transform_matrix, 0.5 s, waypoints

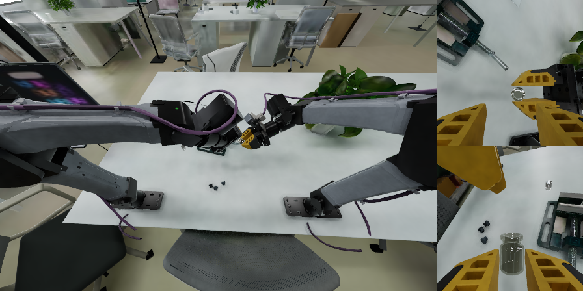R 209 -80 148, -27 87 -42, 96 18 -23, 20. L 193 -24 196, 52 -44 -73, 28 -72 63, 44. Camera -79 2 554, 55 4 -83, 4 -100 -2
right matrix: 0.122 0.955 -0.270 0.209 0.466 0.185 0.865 -0.080 0.876 -0.231 -0.423 0.148; gripper: 0.020
left matrix: 0.807 0.278 0.521 0.193 0.533 -0.724 -0.438 -0.024 0.256 0.631 -0.732 0.196; gripper: 0.044

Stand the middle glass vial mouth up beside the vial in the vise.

right matrix: 0.097 0.961 -0.258 0.210 0.426 0.195 0.883 -0.080 0.899 -0.196 -0.391 0.162; gripper: 0.016
left matrix: 0.790 0.258 0.556 0.197 0.558 -0.677 -0.480 -0.035 0.252 0.690 -0.679 0.208; gripper: 0.043
